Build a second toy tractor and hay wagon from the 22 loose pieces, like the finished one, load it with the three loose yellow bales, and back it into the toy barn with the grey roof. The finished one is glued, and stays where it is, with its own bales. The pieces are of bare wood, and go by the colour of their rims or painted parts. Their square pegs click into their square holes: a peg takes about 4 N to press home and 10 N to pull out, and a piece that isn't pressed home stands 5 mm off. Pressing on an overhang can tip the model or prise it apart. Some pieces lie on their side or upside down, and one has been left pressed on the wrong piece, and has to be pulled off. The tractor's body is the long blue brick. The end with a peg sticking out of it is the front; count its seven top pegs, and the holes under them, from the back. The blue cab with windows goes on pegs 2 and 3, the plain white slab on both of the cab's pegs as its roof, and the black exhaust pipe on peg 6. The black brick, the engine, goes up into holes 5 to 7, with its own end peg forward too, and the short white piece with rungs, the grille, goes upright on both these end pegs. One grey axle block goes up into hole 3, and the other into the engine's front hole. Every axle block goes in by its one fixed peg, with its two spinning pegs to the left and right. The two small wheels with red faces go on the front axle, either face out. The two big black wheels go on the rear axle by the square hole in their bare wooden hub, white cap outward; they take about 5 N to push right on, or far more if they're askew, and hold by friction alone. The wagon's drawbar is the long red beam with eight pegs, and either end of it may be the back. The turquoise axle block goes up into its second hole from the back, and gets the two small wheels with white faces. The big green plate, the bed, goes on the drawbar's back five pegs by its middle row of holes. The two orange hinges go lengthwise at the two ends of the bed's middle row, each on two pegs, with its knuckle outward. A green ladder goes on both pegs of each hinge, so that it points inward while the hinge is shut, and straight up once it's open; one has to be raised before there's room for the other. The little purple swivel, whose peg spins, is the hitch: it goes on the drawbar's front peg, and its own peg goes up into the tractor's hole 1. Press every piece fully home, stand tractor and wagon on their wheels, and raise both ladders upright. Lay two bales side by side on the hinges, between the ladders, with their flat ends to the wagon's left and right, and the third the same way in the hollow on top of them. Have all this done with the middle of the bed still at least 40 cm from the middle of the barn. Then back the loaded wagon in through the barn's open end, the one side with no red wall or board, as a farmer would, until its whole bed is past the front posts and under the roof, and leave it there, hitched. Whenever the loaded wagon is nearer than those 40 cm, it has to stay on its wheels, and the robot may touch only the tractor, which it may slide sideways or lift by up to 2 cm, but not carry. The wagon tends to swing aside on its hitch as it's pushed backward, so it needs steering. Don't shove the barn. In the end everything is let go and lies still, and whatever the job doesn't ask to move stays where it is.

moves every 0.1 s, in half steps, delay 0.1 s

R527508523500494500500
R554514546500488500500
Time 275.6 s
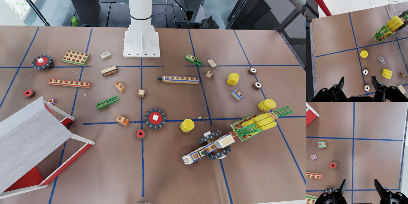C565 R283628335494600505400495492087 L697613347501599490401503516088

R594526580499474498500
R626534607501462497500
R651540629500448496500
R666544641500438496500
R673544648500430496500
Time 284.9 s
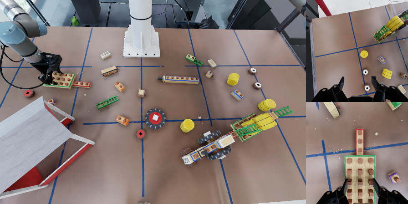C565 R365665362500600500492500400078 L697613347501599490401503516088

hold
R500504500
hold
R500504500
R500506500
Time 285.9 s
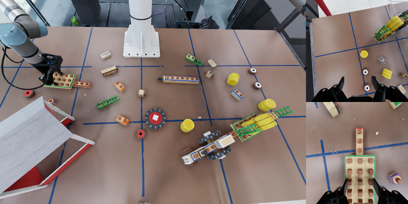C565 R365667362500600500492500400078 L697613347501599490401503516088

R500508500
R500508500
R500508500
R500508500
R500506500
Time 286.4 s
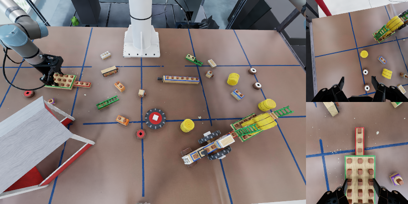C565 R365668362500600500492500400078 L697613347501599490401503516088

R500506500
R500500500
hold
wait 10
R500500500500500500514
R500500500500500500509
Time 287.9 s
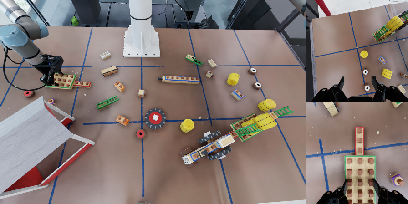C565 R365668362500600500492500400078 L697613347501599490401503516088

R500500500500500500509
R500500500500500500509
hold
hold
hold
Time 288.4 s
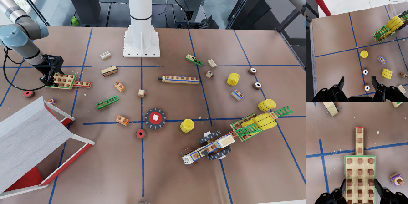C565 R366668362500600500492500400087 L697613347501599490401503516088

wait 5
R500472496
R498444489
R491428449500482500468
R483422411500466500468
R477434372500444500468
R475446343500428500490
R475466338500426500483
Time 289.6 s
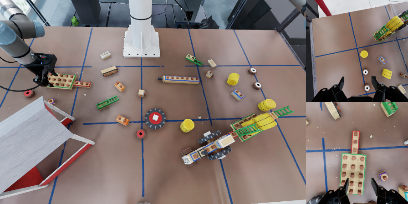C565 R364659353500600500504500400064 L697613347501599490401503516088

R474482341500430500500
R478508374500450500500
R483530404500466500500
R489532438500480500500
R493526464500490500500
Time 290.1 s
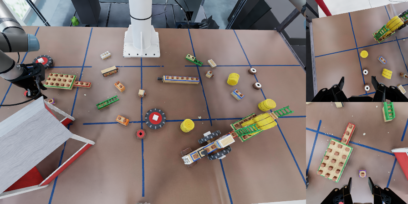C565 R361658332500600500535500406055 L697613347501599490401503516088

R497516481
R498508489
R498504494
R498502497
hold
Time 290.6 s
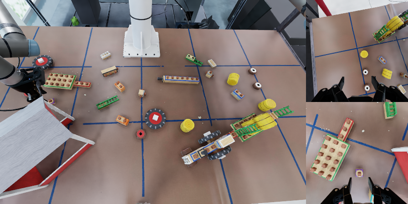C565 R360660329500600500538500407055 L697613347501599490401503516088

hold
hold
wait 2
R501530502499500503487
R501560502499502503487
R501576502499502503487
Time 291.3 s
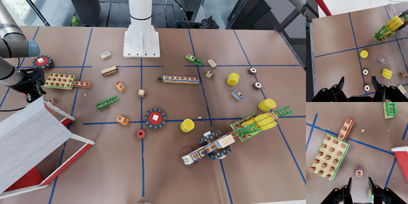C565 R360661328500600500538500407055 L697613347501599490401503516088

R502582503
R502566503499500503493
R501552502501500502495
R501534502500500500495
R501520502500500500495
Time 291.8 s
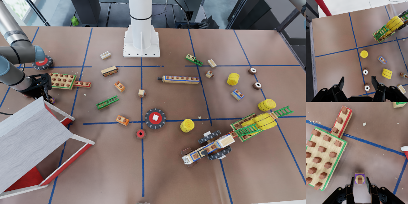C565 R360671329499600500537500407042 L697613347501599490401503516088

R501510502500500500487
R501506502500500500487
R501504502500500500487
hold
R501502502500500500493
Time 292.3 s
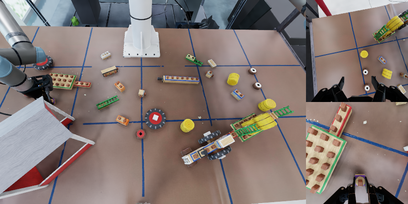C565 R360673329499600500537500407031 L697613347501599490401503516088

R501502502500500500493
R501502502500500500493
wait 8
R501472502
R502440503
R525402517501508502490
R546372530500518500490
R584382558500528500490
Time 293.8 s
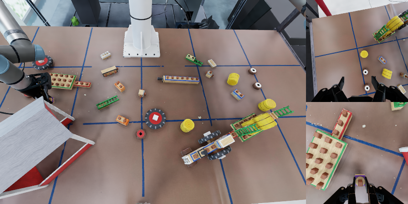C565 R361668329499600500536500407031 L697613347501599490401503516088

R616400580500538500490
R642430599500546500490
R659456612502550499490
R666478615501552497490
R670494617501552497490
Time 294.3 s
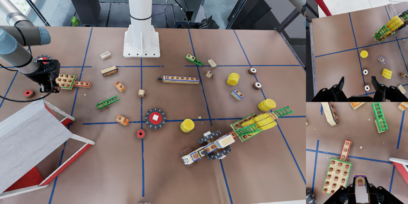C565 R376655339499600500520500402031 L697613347501599490401503516088

R659514607499544498490
R645532597499538498490
R609552573499528498490
R576566551500518500490
R547554532500510500490
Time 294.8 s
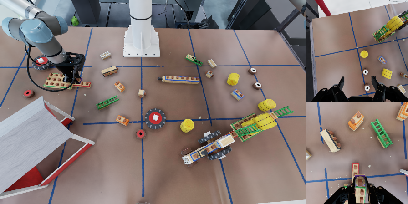C565 R401657356500600500495500400031 L697613347501599490401503516088

R524542518
R511524510
R505512504
R501506502
hold
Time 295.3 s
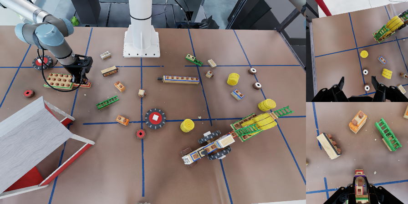C565 R405663359500600500492500400031 L697613347501599490401503516088

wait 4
R500506500
R498514501
R498514501
R498512501
R500508500
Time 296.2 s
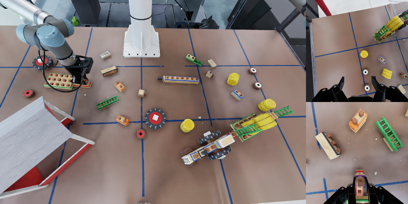C565 R405664359500600500492500400031 L697613347501599490401503516088

R500504500
hold
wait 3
R500500500500502500490
hold
R500502500
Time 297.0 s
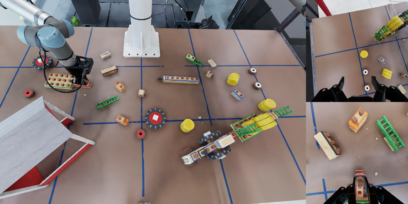C565 R405665359500600500492500400031 L697613347501599490401503516088

hold
R500504500
R500504500
R500506500
R500506500
R500506500
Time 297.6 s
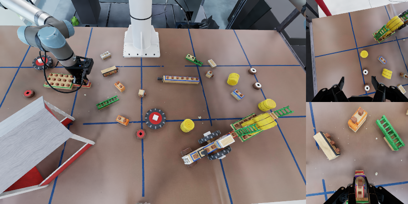C565 R405666359500600500491500400031 L697613347501599490401503516088

R500504500
R500504500
R500504500
R500504500
R498504501
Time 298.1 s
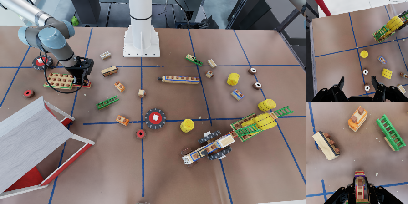C565 R405667359500600500491500400031 L697613347501599490401503516088

R500506500
R500506500
R500506500
R500506500
R500504500
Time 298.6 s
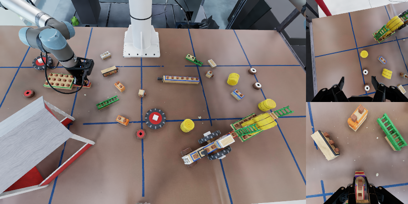C565 R405668359500600500491500400031 L697613347501599490401503516088

R500506500
R500506500
R500504500
R500504500
R500504500
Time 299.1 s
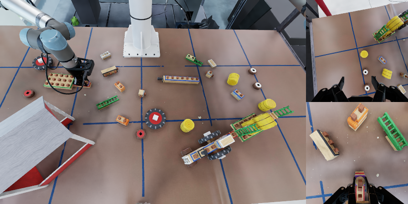C565 R405668359500600500491500400031 L697613347501599490401503516087

R500504500
R500506500
R500506500
R500506500
R500500500
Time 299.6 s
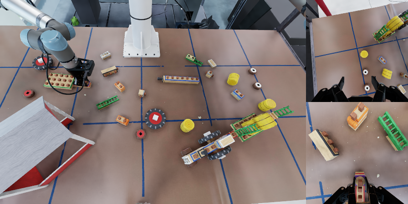C565 R405669359500600500491500400031 L697613347501599490401503516087

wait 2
R498496501
R498494501
R497492502
R497492502
R498492501
R498494501
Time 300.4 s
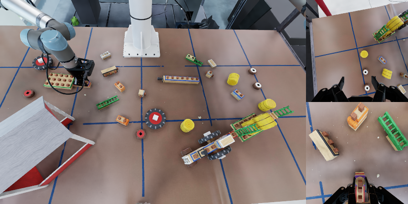C565 R405669359500600500491500400031 L697613347501599490401503516087

R498496501
hold
hold
hold
hold
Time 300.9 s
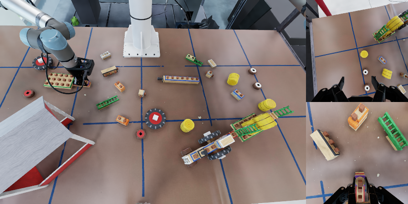C565 R405668359500600500491500400031 L697613347501599490401503516087

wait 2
R500500500500500500524
R500500500500500500524
R500500500500500500524
R500500500500500500524
R500500500500500500514
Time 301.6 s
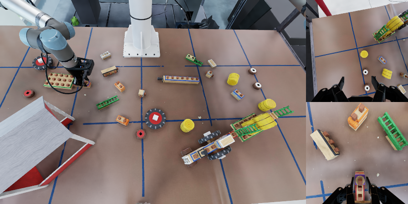C565 R405668359500600500491500400048 L697613347501599490401503516087

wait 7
R504470500
R509438499
R556426498500518500500
R601422495500534500500
R648434490500558500500
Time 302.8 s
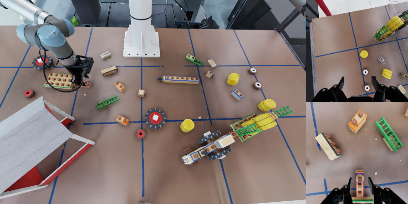C565 R406664359500600500491500400055 L697613347501599490401503516087

R682446488500576500500
R699456489500588500500
R708460488499594498500
R698468490500586500500
R686474490500576500500
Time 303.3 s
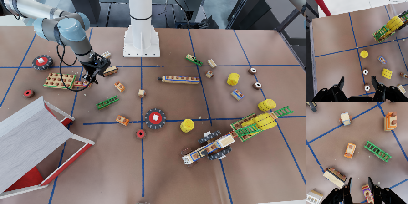C565 R433655357500600500453500412055 L697613347501599490401503516087

R646502494500554500500
R609528496500536500500
R570532498500520500500
R540528500500510500500
R523518499
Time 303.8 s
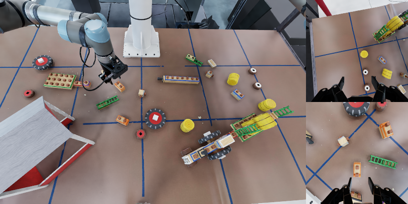C565 R452655356500600500431500427055 L697613347501599490401503516087

R513510501
R508504502
R506502501
R504502502
hold
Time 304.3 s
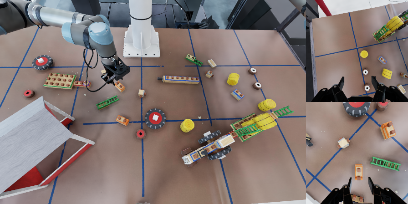C565 R455657356500600500430500429055 L697613347501599490401503516087

hold
hold
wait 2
R499528498500500500487
R499558498500502500487
R499574498500502500487
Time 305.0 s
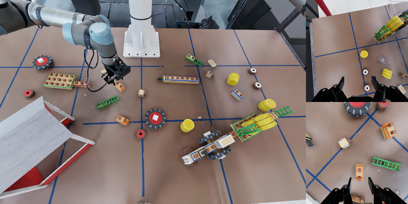C565 R455657356500600500430500429055 L697613347501599490401503516087

R497582499
R497568499500500500493
R497554502500500500495
R497534502500500500495
R497520502500500500495
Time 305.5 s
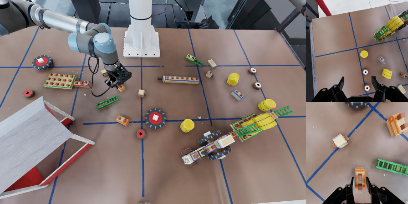C565 R456668356500600500430500429040 L697613347501599490401503516087

R497512499500500500487
R497506499500500500487
R497504499500500500487
R497502499
R497502499500500500492
